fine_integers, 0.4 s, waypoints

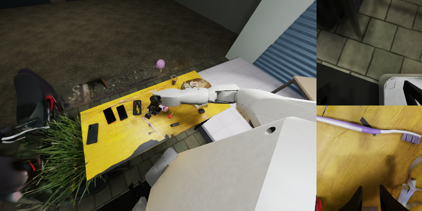R 452 -223 82, -1 14 -99, 98 20 2, 22. L 190 305 -374, 58 1 -82, 0 -100 -1, 89. Base. Head -45 60. Camera 186 0 825, 35 -36 -86, -71 -70 1
45216,-22312,8230,-19249,-23513,-1585,2197,18967,30530,-37449,-29862,-18,-9480,8933,0,0,0,-7877,10427

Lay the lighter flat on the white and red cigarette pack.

33410,-28066,8289,-24296,-18603,-2041,2178,18967,30536,-37446,-29851,-35,-9473,8937,-3,-1,0,-7877,10405
